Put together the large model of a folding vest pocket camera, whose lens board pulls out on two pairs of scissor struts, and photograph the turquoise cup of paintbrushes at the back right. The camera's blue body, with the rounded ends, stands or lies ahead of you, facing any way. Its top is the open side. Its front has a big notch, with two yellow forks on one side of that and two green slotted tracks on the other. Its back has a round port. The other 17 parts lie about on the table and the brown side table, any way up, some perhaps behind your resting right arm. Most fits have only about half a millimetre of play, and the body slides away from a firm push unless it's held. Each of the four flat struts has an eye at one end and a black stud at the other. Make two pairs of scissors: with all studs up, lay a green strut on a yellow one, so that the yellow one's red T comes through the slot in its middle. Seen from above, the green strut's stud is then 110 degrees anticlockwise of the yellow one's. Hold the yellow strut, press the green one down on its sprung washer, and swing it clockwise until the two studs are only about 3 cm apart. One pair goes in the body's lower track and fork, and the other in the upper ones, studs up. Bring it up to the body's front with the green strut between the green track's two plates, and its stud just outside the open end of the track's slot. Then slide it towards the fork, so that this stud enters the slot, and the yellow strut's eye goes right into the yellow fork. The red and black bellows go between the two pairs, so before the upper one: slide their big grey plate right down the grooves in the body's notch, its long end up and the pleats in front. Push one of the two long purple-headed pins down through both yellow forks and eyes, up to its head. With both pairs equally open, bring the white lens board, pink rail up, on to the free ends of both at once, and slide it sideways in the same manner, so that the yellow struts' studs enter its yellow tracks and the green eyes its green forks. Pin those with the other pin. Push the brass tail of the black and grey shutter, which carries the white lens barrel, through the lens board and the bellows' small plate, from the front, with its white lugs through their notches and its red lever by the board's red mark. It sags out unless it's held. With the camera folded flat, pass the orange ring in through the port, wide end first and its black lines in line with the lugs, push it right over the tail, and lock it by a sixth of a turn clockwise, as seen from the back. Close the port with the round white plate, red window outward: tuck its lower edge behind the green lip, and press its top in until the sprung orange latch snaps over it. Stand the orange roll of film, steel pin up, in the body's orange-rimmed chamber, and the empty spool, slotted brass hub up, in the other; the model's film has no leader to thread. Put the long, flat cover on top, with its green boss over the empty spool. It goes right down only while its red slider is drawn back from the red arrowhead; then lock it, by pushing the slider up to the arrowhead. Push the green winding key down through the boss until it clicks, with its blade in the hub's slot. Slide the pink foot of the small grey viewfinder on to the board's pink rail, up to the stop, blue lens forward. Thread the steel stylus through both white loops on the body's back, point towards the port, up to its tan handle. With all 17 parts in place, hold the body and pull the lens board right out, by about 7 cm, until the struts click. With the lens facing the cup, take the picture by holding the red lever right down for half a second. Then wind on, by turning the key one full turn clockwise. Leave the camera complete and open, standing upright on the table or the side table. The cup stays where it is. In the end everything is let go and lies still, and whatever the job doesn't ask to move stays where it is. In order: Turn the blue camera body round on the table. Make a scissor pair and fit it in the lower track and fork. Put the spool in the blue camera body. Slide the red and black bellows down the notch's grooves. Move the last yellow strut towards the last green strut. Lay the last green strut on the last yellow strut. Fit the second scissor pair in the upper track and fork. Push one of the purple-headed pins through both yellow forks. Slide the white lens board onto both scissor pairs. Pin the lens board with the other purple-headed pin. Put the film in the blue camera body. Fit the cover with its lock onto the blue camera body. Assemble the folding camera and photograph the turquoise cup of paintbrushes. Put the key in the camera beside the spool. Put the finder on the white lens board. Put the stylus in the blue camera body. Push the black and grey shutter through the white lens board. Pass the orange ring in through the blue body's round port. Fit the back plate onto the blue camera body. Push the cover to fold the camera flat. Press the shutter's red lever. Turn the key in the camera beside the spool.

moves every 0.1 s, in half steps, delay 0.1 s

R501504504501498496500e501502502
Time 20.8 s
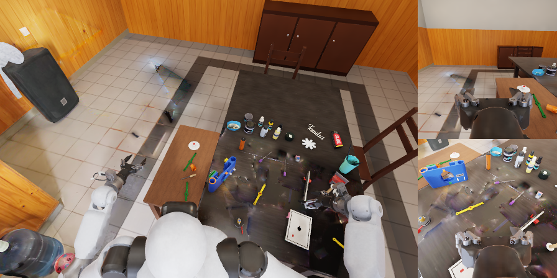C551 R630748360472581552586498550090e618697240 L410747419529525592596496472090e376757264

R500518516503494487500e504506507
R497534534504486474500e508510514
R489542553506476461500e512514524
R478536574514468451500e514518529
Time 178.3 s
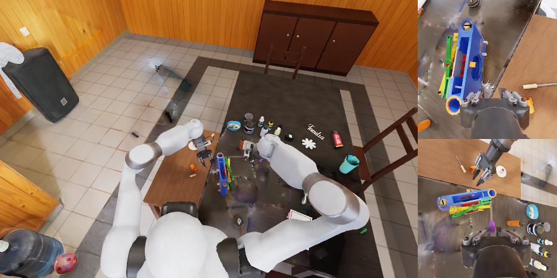C551 R558735411485588544512457590013e592630300 L510777419527594481405522476035e432682367

R504488493499496490490e488490493
R499496498
hold
hold
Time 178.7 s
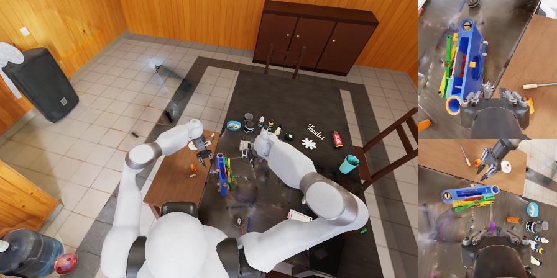C551 R559733409491590543506457590013e588627299 L510777419527594481405522476035e432682367

hold
R486496493498490492490e486490502
R452492475496462468490e448470507
R417496452492432440490e405450515
R405506432487414421490e370444518
R420514426483412413490e360452516
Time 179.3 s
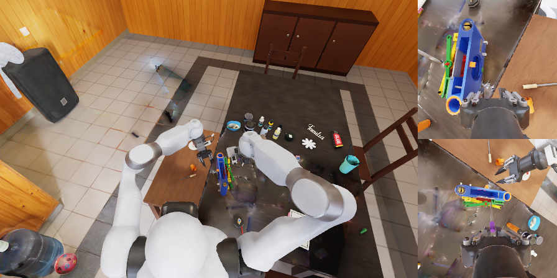C551 R549732403506592539463466587013e576621301 L510777419527594481405522476035e432682367

R446514438483426422490e376468514
R471510460489454449490e418484509
R487506483494482479490e466494503
R498504494498496494490
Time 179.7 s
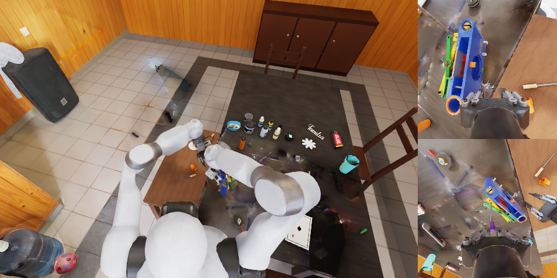C551 R539734392530587539422500562013e555614303 L510777419527594481405522476035e432682367

hold
hold
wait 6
R500506500
R500510500
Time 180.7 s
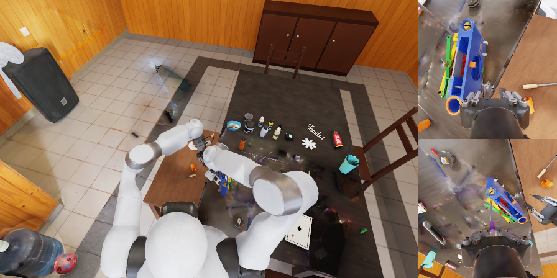C551 R539734392531587539421501561013e555615304 L510777419527594481405522476035e432682367

R500510500e539514523
R500504500e552518526
R495504497
R496502499
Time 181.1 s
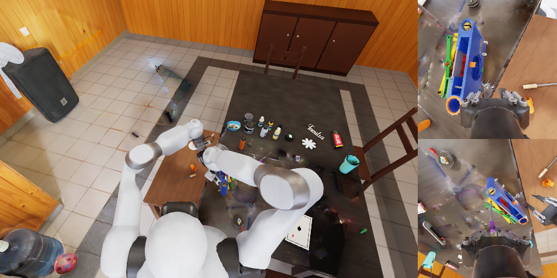C551 R540736392532587539421501562013e560617307 L510777419527594481405522476035e432682367

Re528512511
Re535514516
R498510499
R500516500
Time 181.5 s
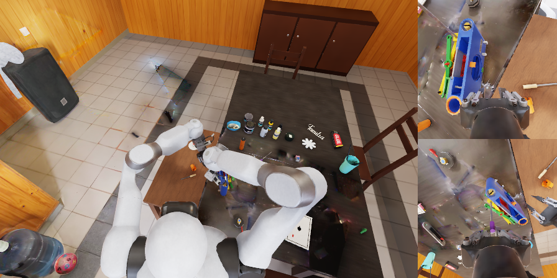C551 R539736392531587539421501561013e564618309 L510777419527594481405522476035e432682367

R502522499
R502522499e524518527
R502518499e529520525
R499518498
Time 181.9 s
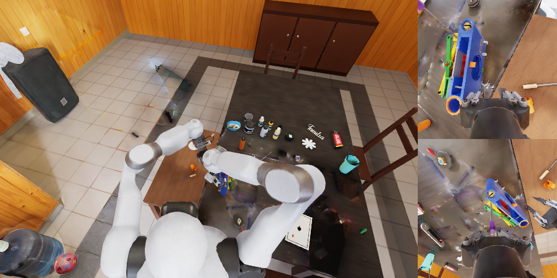C551 R539740392531587539421501561013e565620312 L510777419527594481405522476035e432682367

R499518498
R500520500
R502522499e519518524
R502518499e523518523
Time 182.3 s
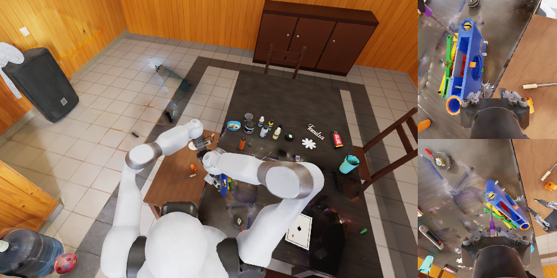C551 R539744392531587539421501561013e566622316 L510777419527594481405522476035e432682367

R501518498
R500518500
R500520500
R502520499
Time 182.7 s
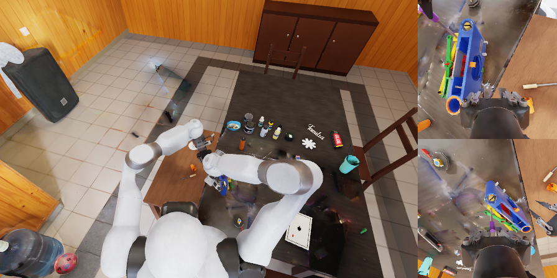C551 R539747392531587539421501561013e567623319 L510777419527594481405522476035e432682367

R502518499e516516521
R502518499e518518520
R499520498
R499520498
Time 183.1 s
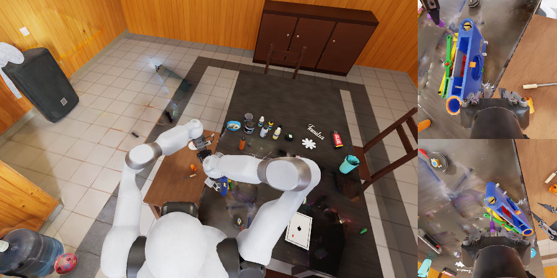C551 R539751392531587539421501561013e568625322 L510777419527594481405522476035e432682367

R502520499
R502518499
R502518499
R502518499
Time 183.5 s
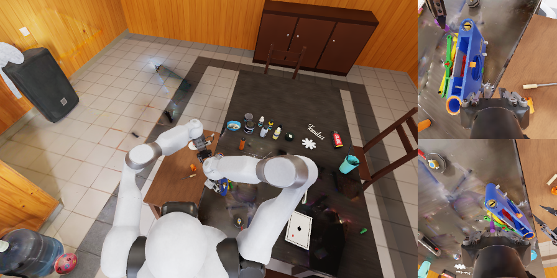C551 R539754392531587539421501561013e567627325 L510777419527594481405522476035e432682367

R502516499
R502514499
R502514499
R502514499
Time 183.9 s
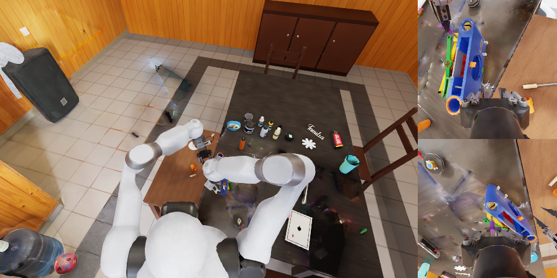C551 R539757392531587539421501561013e567628327 L510777419527594481405522476035e432682367

R502510499
R502508499
R502508499
R502510499
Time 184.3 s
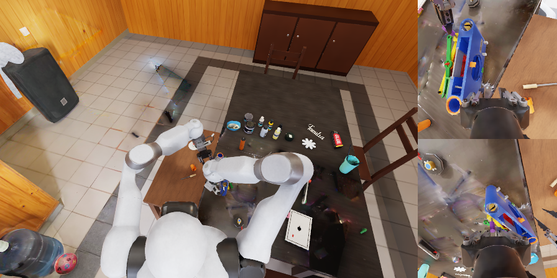C551 R539760392531587539421501561013e566629328 L510777419527594481405522476035e432682367

R502510499
R502510499
R502510499
R502510499
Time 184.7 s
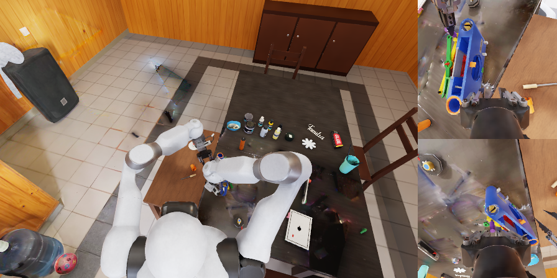C551 R539761392531587539421501561013e566630330 L510777419527594481405522476035e432682367

R502510499
R502510499
R502512499
R502508499
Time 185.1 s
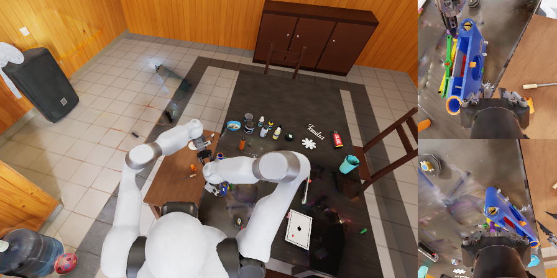C551 R539763392531587539421501561013e566630331 L510777419527594481405522476035e432682367

R502504499
R501504498
R501504498
R501504498
R499504498
R499504498
R501504498e515512509
R501504498e515512509
R499504498
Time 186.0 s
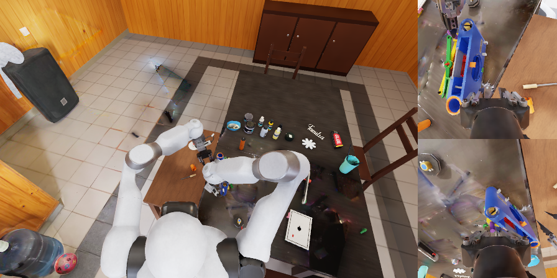C551 R539763392531586539421501561013e566631331 L510777419527594481405522476035e432682367

R501504498
R501504498
R499500498500500500540
R499496498500500500540
R500496500500500500537
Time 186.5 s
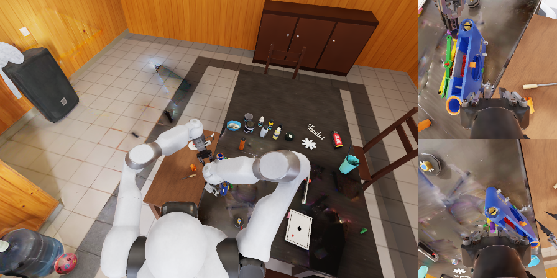C551 R539763392532587539421501561028e566631331 L510777419527594481405522476035e432682367

R500496500500500500518
R488460487500500500506
R479424475
R480400487
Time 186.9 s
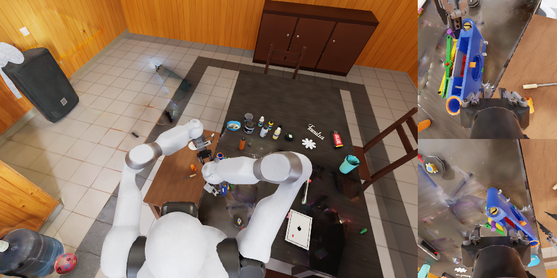C551 R538758390532587538421502561055e567629328 L510777419527594481405522476035e432682367

R493396498
R498434507
R498474509
hold
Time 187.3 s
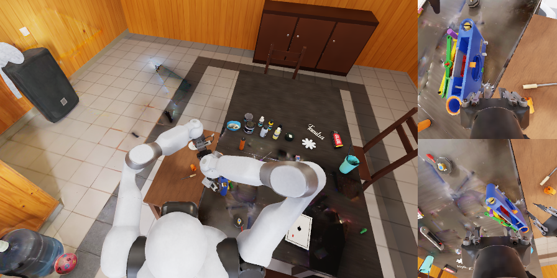C551 R537743389532586539421501561055e569623317 L510777419527594481405522476035e432682367

hold
R504500499501504502500e509504502
R517508493497510503500e512504499
R531518486493518506500e511502495
R548526477490526511500e516502490
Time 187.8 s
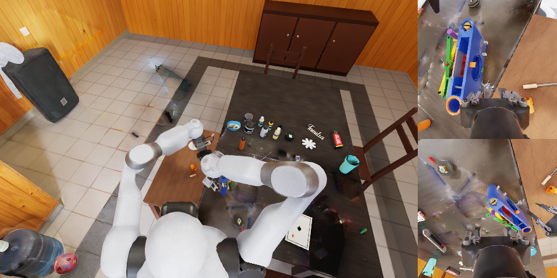C551 R539745387532588535425502566055e570623316 L510777419527594481405522476035e432682367

R558532470489532513500e521500484
R566538462486540518500e520500482
R571542454487548520500e522500480
R577542453487556522500e525502479
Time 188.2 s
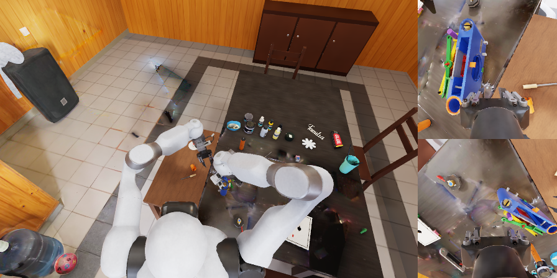C551 R549752380528594520442500581055e573623314 L510777419527594481405522476035e432682367

R574544450488562526500e527502476
R572542452493566529500e528502474
R572540452495572528500e530502471
R573536456497576530500e530504471
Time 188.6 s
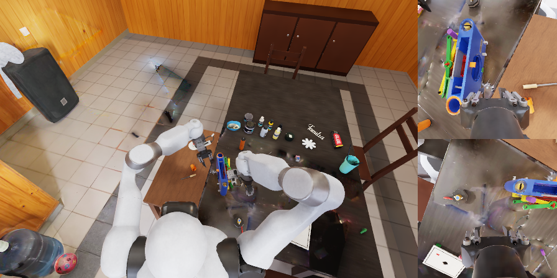C551 R563761370513599504484499599055e577623309 L510777419527594481405522476035e432682367

R575534464501580529500e530506471
R580532466503584526500e530508471
R587532469504584524500e530508473
R596530471508586521500e530510471
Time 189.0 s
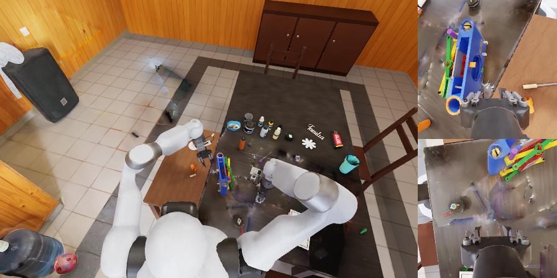C551 R577767364494600504542499591055e582624302 L510777419527594481405522476035e432682367

R605530466508586516500e530510471
R613530458507586513500e528510472
R617530449506582509500e526512474
R619530440506578507500e524512475
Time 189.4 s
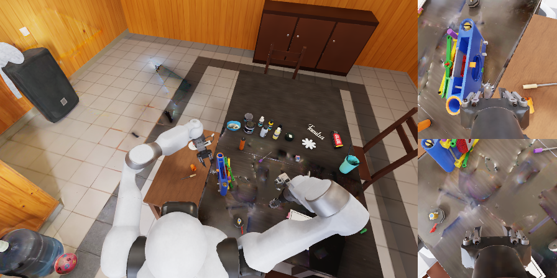C551 R599772358489598518588501548055e587625297 L510777419527594481405522476035e432682367

R615530428505574505500e525512477
R609530419502570501500e521512478
R598528416502564499500e520510480
R583524416500554500500e518510483
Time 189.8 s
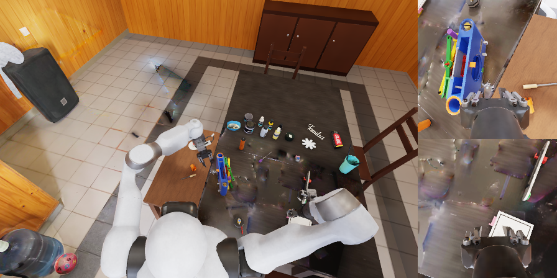C551 R624777344500597526600501496055e591627292 L510777419527594481405522476035e432682367

R568522420498546501500e515510488
R552518432498538499500e514508490
R534516450498526501500e511508493
R513512470501512502500e509506496
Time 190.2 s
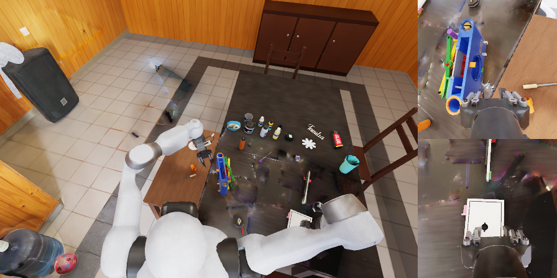C551 R639780330511596524594498465055e593628289 L510777419527594481405522476035e432682367

R501510487e506504498
R491508498
R488508501
R488508501
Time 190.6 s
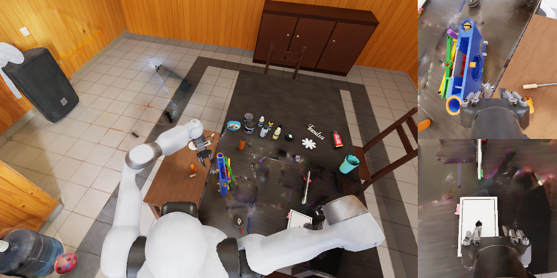C551 R641780327512596524592498461055e594628289 L510777419527594481405522476035e432682367

R488508501
R488508501
R491506498
R495504497
R496502499
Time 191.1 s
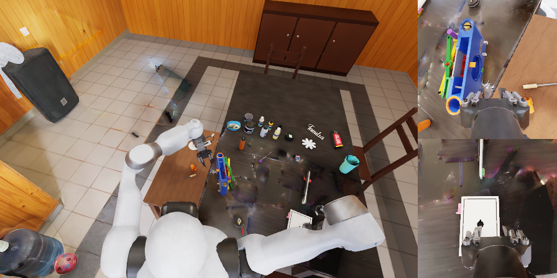C551 R640781328511596525592499462055e594629289 L510777419527594481405522476035e432682367

hold
hold
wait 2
R502506501
R502510501
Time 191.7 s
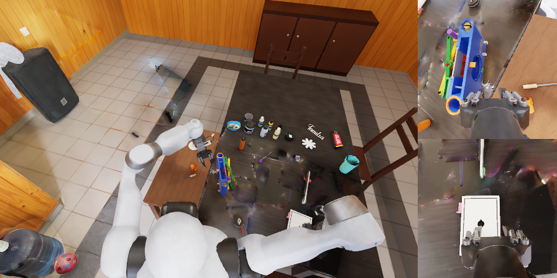C551 R639781327511596524592499462055e594629289 L510777419527594481405522476035e432682367

R505512503
R508510506
R505506505
R505504505
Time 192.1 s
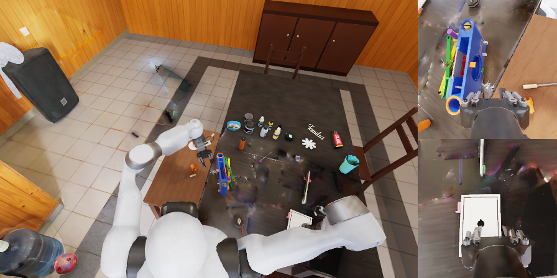C551 R639784327510597524592500462055e596630290 L510777419527594481405522476035e432682367

R505506505
R505508505
R506508507
R506508507
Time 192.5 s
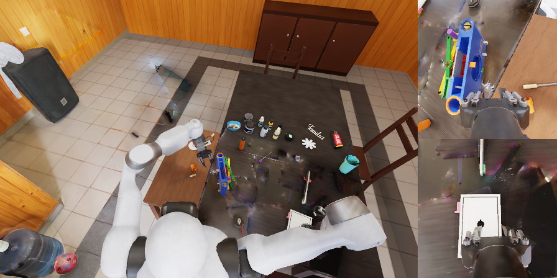C551 R639785328510597524592500462055e597632290 L510777419527594481405522476035e432682367

R505506505
R507506504
R507508504
R506508507
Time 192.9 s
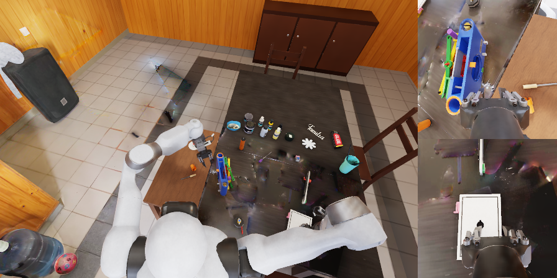C551 R640787328510597524592500462055e599633290 L510777419527594481405522476035e432682367

R506506507
R505506505
R505504503
R505500503
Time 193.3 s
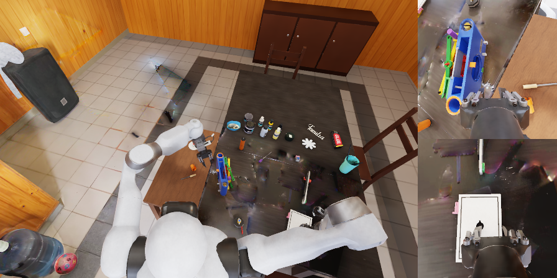C551 R640789329510597524592500462055e600634290 L510777419527594481405522476035e432682367

R505498505
R505498505
R505498503
R504498501
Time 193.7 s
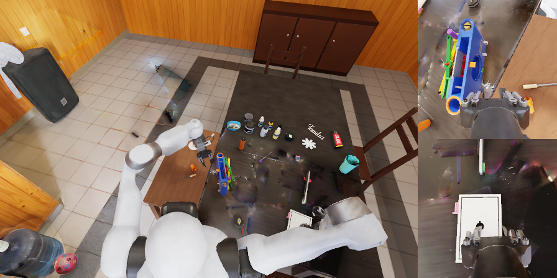C551 R640789329510597524592500462055e600634291 L510777419527594481405522476035e432682367

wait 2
R502500501499502498460
R502500501499502498460
R498500501500500500460
R496500499500500500460
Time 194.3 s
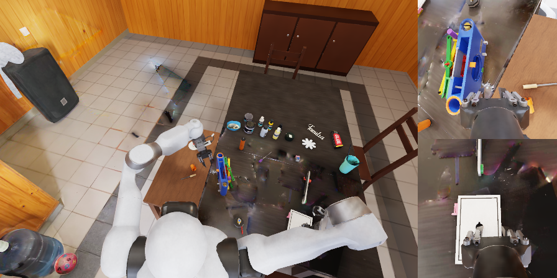C551 R641788329511596524592499461048e600634291 L510777419527594481405522476035e432682367

R498500499500500500460
hold
R500464500
R500430500
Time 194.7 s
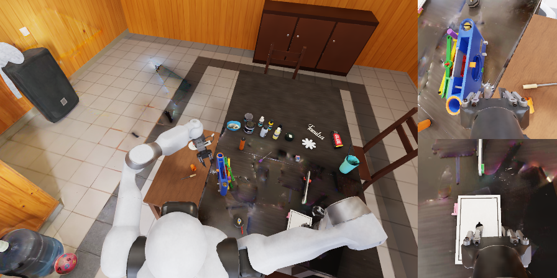C551 R640788329511596524592499461048e599633290 L510777419527594481405522476035e432682367

R505446503
R500484500
R496502499
hold
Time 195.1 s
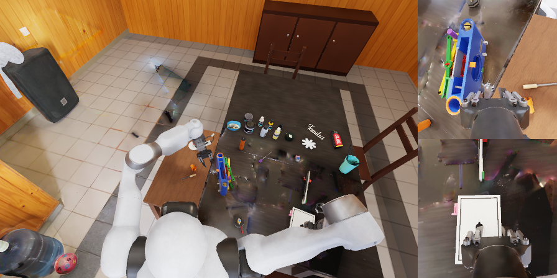C551 R641780329512596524592498461048e593628289 L510777419527594481405522476035e432682367

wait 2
L494488502499500498500e491496498
L480450503502500493500e465476493
L464394505507500488500e427450482
L451340501510502485500e398428465
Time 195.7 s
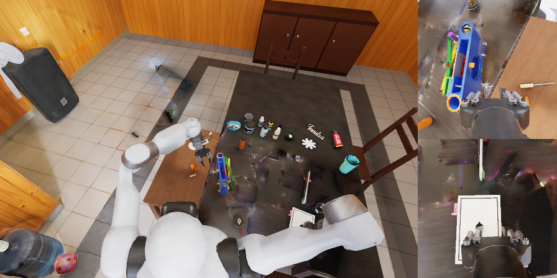C551 R640780329511596524592499461048e594628289 L507771419529594482406525476035e426679365

L444304484516504481500e379420447
L439282464521506478500e365418426
L435274441527508478500e360426407
L436284422532512481500e367442396
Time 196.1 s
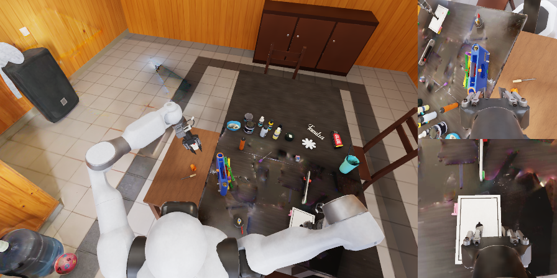C551 R640780329511596524592499461048e594628289 L494732415541591492410539482035e402665354

L443308410533512483500e384462396
L449344410529512486500e405480405
L459388424525510491500e430490423
L476436448515506496500e461496452
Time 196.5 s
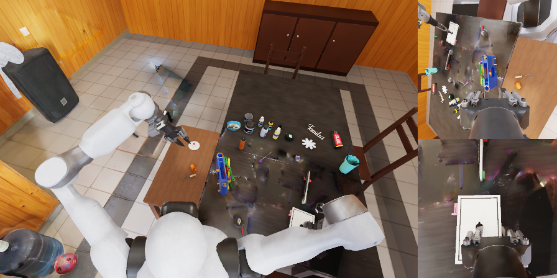C551 R640780329511596524592499461048e594628289 L482697400551586508414551497035e381658336

L493476475506502500500e485500481
L500498494
hold
hold
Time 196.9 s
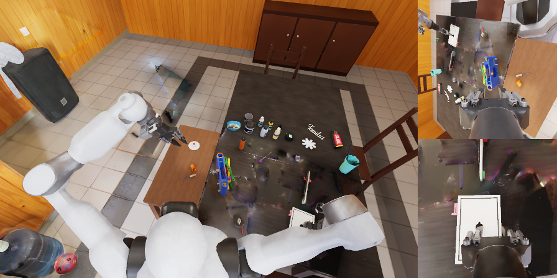C551 R640780329511596524592499461048e593628289 L480691395552585511415552501035e376657330

hold
R496494516502498501490e497498503
R483478562513490503490e489494511
R463452626524478504490e478488525
R432424681535468507490e467482538
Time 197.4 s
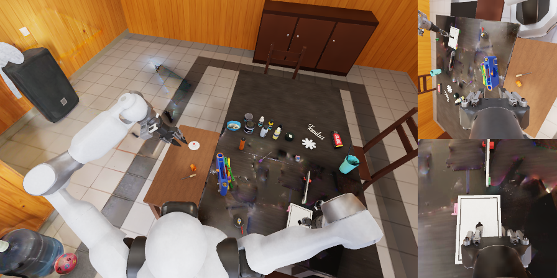C551 R636775342507594533595505468048e591627292 L480691395552585511415552501035e376657331

R388402720542456512490e457480549
R338388731545444515490e449482559
R284376725546434519490e443484567
R234374692544426526490e438488570
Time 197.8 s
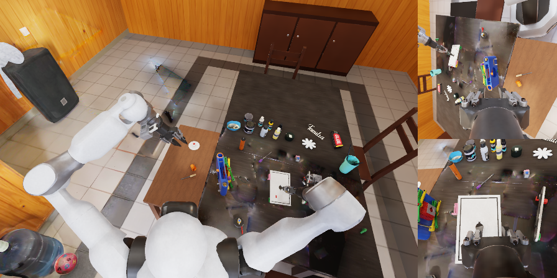C551 R610756382483580557598519502048e584624300 L480691395552585511415552501035e376657331

R331428603524454514490e464496545
R316436569521450517490e462500545
R237410561526430528490e450502561
R307436538519448518490e460500544
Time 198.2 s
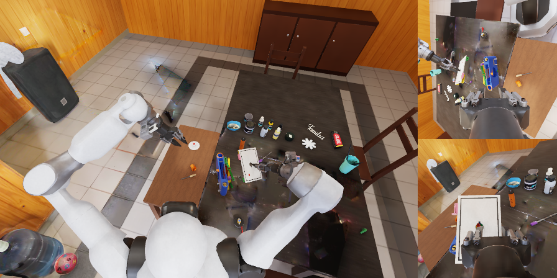C551 R565736406447561558584529546048e575623311 L480691395552585511415552501035e376657331

R318448507515452519490e463506541
R269434480518436528490e456510551
R244428454518426530490e444512556
R302446441511440526490e456514547
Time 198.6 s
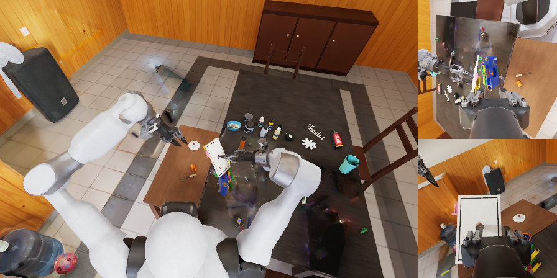C551 R519722406417542535550532580048e566624321 L480691395552585511415552501035e376657331

R362462446507456519490e467512533
R420480465505474511490e481508522
R469494485502490506490e492504510
R493500496
